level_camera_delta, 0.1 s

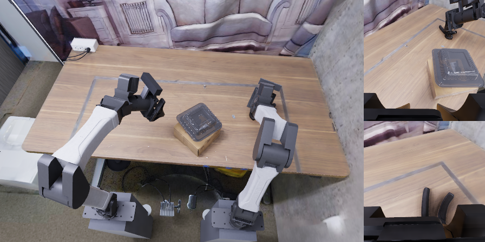R 380 850 597, 37 61 71, 89 0 -46, 45. L -87 707 471, 67 59 45, 56 0 -83, 51. Camera 904, 1 86 51, 100 -1 0

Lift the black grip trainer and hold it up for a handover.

R516511521501502498499 L500500500500500500501
